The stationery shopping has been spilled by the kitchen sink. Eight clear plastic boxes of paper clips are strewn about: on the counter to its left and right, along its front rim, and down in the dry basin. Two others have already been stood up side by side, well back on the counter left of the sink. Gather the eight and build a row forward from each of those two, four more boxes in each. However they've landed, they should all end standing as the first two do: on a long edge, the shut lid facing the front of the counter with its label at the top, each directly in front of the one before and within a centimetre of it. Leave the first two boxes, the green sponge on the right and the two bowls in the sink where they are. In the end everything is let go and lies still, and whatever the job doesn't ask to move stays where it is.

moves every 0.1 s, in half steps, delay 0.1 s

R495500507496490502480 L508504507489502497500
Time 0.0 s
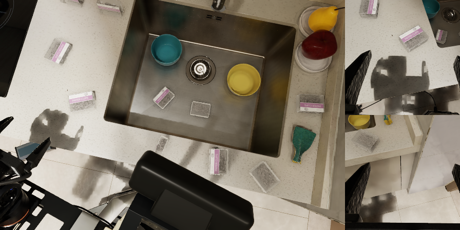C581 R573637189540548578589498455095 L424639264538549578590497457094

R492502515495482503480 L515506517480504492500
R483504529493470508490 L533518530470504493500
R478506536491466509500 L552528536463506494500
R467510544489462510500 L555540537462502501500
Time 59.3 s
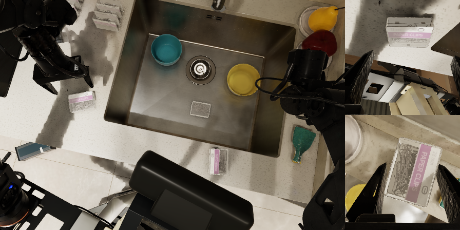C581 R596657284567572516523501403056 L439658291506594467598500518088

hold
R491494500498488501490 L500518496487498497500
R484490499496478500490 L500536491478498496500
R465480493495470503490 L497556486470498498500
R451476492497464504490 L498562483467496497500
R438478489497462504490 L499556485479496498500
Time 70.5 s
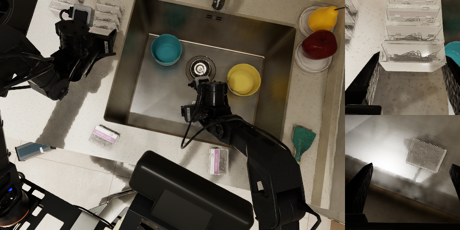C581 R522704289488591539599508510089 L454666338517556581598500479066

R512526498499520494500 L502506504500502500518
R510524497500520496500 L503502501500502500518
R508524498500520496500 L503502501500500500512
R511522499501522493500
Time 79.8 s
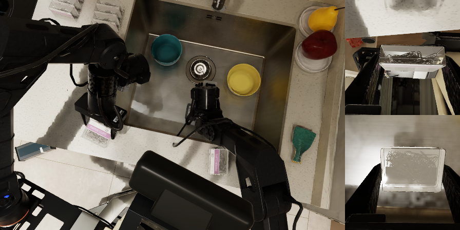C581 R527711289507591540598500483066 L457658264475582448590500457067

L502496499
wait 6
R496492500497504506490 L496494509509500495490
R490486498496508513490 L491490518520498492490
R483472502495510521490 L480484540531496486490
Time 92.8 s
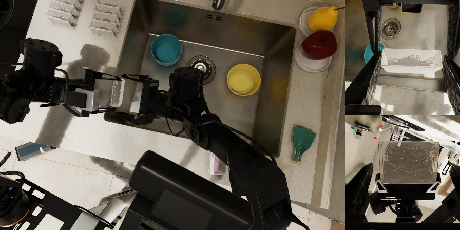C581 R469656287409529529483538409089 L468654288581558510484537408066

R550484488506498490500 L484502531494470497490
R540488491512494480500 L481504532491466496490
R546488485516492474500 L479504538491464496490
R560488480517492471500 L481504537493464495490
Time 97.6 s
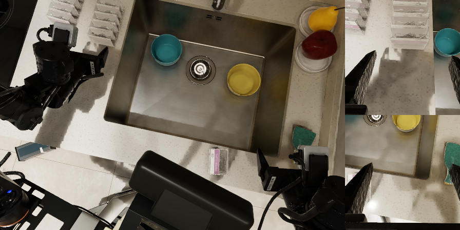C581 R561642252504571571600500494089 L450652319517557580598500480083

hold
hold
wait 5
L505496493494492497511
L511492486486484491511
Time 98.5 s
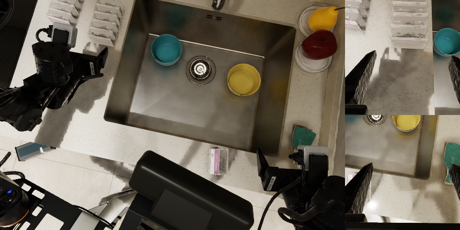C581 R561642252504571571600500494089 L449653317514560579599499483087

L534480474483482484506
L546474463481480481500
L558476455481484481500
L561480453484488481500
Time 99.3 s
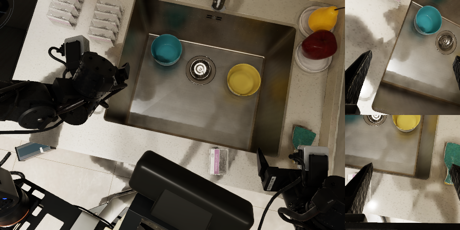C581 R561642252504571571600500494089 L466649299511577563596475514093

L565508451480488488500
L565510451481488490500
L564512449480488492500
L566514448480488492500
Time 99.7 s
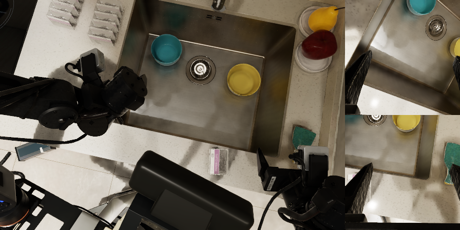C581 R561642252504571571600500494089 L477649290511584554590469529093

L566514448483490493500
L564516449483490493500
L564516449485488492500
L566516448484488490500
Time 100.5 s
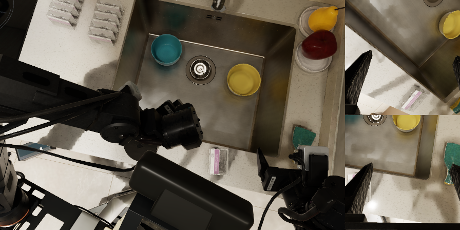C581 R561642252504571571600500494089 L500652271516592537575465555093

L561520444481488490500
L561520444481486490500
L561518444478484489500
L561518444477482490500
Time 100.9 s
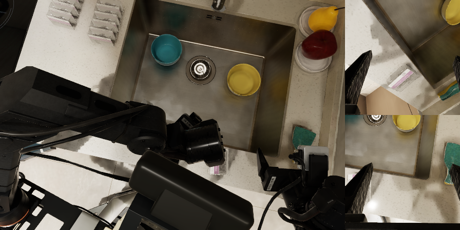C581 R561642252504571571600500494089 L511653261521594526564467569093

L553518450477482490500
L549520455477482490500
L539518462478480491500
L535514468480480492500
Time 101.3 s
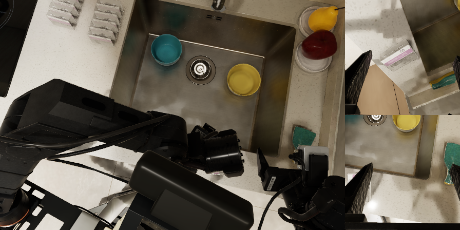C581 R561642252504571571600500494089 L520655253526596514549475583093

L529512474480482492500
L527510477480482492500
L523510484482480491500
L522510486482480491500
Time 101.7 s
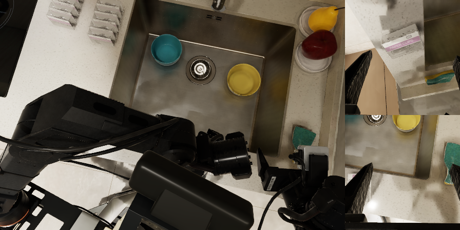C581 R561642252504571571600500494089 L524656249529596506538483591093

L513508491489488497500
L511510494489490497500
L513510491485484492500
L512510494486484494500
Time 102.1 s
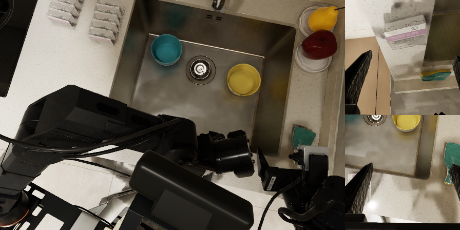C581 R561642252504571571600500494089 L527657246534594499525492596093

L508510494486484494500
L512510494484482490500
L507508496490490494500
L504502503
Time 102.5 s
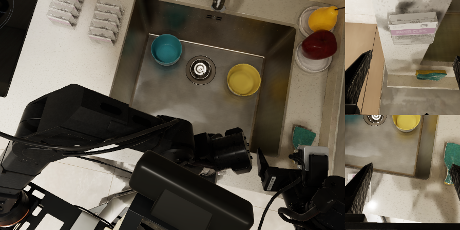C581 R561642252504571571600500494089 L529659245538592494516500599093

L502498504
L502498504
hold
hold
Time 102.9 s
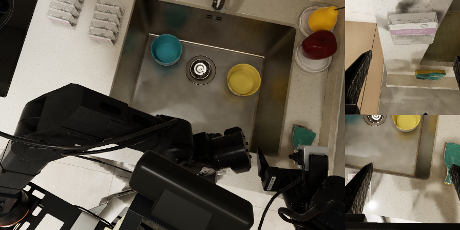C581 R561642252504571571600500494089 L529658245538592494516500599093

hold
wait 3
L507520501498500488500
L515538503497498477500
L509554504496498475500
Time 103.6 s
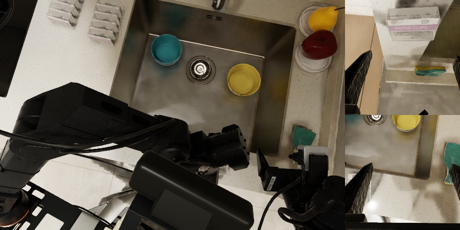C581 R561642252504571571600500494089 L531661245547588493515500599093

L510558502496500475500
L504550500500500487500
L503544496
L504536491
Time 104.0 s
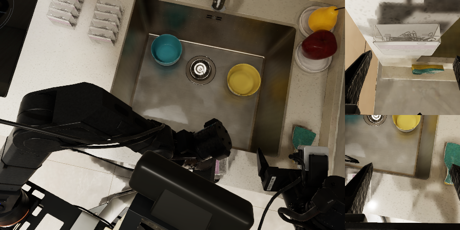C581 R561642252504571571600500494089 L534669246558581492513500599093

L503530492
L502520495499502503461
L501512497499502503461
L499508498501502502475
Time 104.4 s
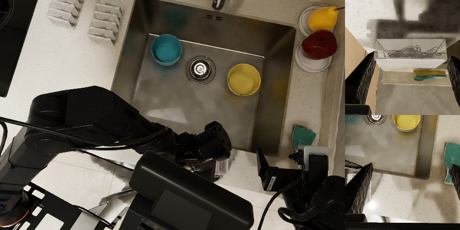C581 R561642252504571571600500494089 L534672245557582492514500599068

L500506500500500500488
L499506498500500500488
L499504498501500502488
L496494497
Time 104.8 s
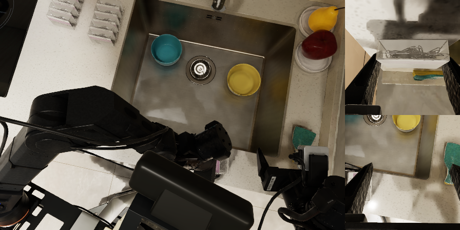C581 R561642252504571571600500494089 L534672246557581492514500599068

L496482497
L493460499
L492440502
L498418505
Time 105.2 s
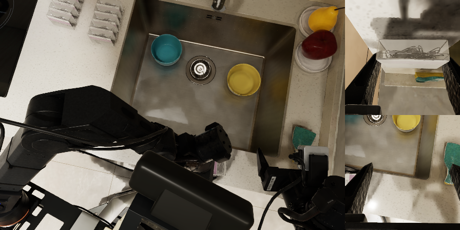C581 R561642252504571571600500494089 L532669244554584491515501599068

L499410507501498493490
L502436508501498493490
L504466507
L503486505
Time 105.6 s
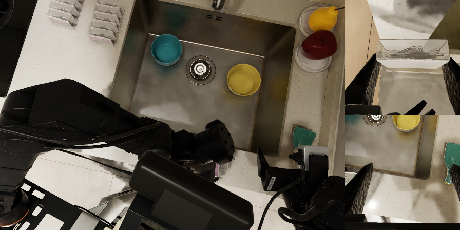C581 R561642252504571571600500494089 L531659245556582491515500599068

L501490502
L502490504
L502490504
L501492502
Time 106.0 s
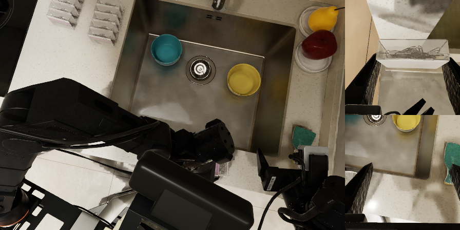C581 R561642252504571571600500494089 L531658245556582492515500599067

L503494501
L500498500
hold
hold
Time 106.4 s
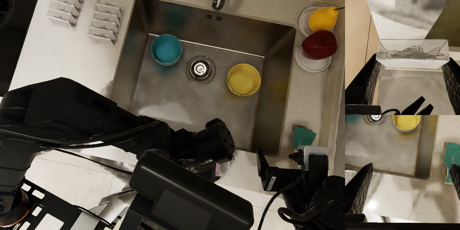C581 R561642252504571571600500494089 L532658245557582492514500599067

hold
L491496505507508505490
L483490511515514508490
L470480525521518510490
L460476536523520510490
L450476544521518510490
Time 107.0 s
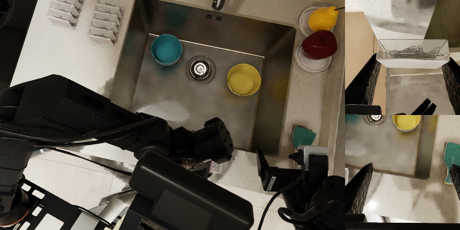C581 R561642252504571571600500494089 L525656249549587496528488595067

L446480548521516510490
L441486551519516510490
L439490547517516511490
L438492550519514510490
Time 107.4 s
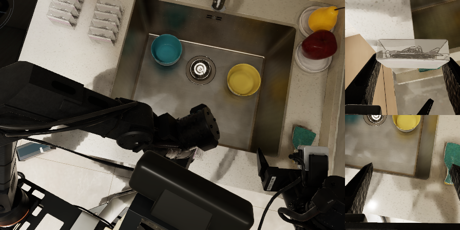C581 R561642252504571571600500494089 L515654257543590502541478589067

L439494547519514510490
L439496547516514510490
L439496547516514510490
L437498548519512510490
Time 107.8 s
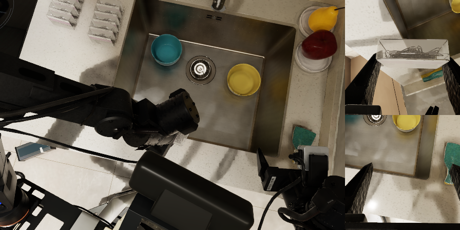C581 R561642252504571571600500494089 L505653265538592509551471581067

L436498546519512510490
L438500546517514511490
L440500549518514509490
L441500551518512509490
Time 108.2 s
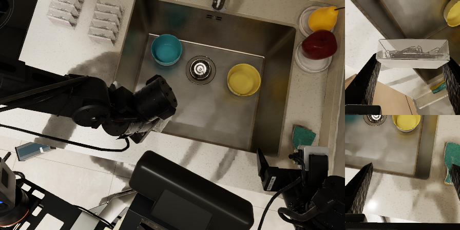C581 R561642252504571571600500494089 L492654275531593517564466569067

L440500549519512510490
L440498549518512509490
L439500547518512509490
L439498547518512509490
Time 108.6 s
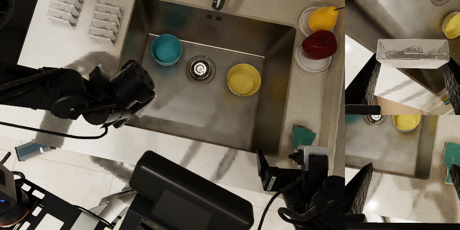C581 R561642252504571571600500494089 L482654283527593525573463558067

L440498545516512510490
L439500547518512509490
L439500547518512509490
L438502546516510510490
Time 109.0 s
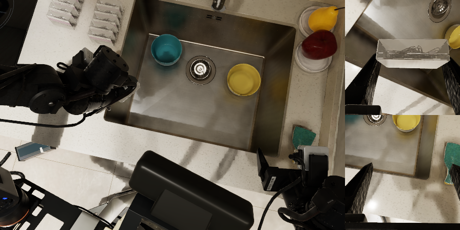C581 R561642252504571571600500494089 L469655293523591535582462543067

L440502545518512509490
L437502544518512509490
L436504542517510511490
L437504544517510511490
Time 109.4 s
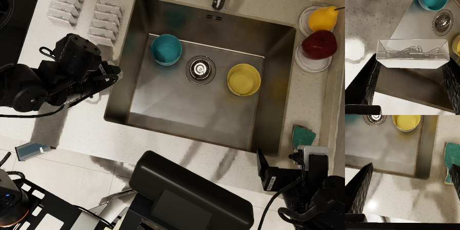C581 R561642252504571571600500494089 L458656301521587544589464529067

L440504545519512510490
L435506545519512510490
L435506545517512511490
L435506545518510513490
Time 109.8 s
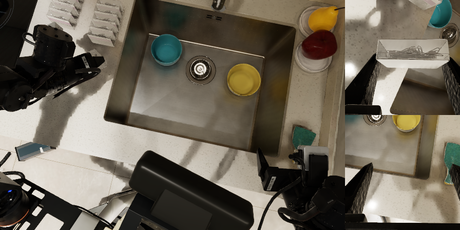C581 R561642252504571571600500494089 L449656309521583551593467516067

L438508546519510515490
L438514546519512515490
L438518546516514514490
L438522546517512516490
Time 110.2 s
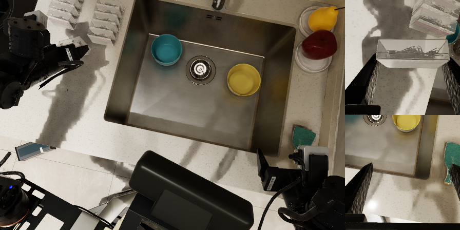C581 R561642252504571571600500494089 L438656318520576562596474501067

L439522547517512516490
L443528547517514516490
L444534549517514516490
L449542544517514516490
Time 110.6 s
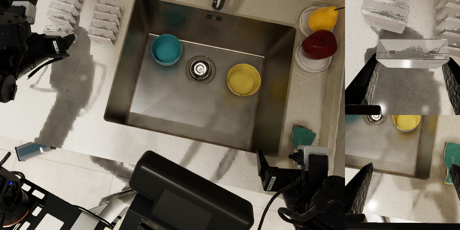C581 R561642252504571571600500494089 L427657330521566572598486485067

L452548543518516518490
L466548531515516515490
L476546519513512511490
L489544513505506506490
